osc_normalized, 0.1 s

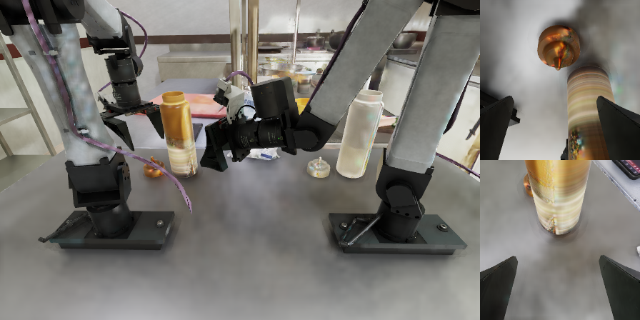R 179 86 71, 45 85 -28, 89 -46 1, 87. L 230 273 82, -2 -1 -100, 82 -57 -1, 86. Camera -318 4 339, 86 4 -50, 3 -100 -2

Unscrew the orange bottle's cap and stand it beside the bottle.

[0.000, 0.000, 0.000, 0.000, 0.000, 0.000, -1.00, 0.002, 0.001, 0.000, 0.002, -0.004, 0.012, -1.00]
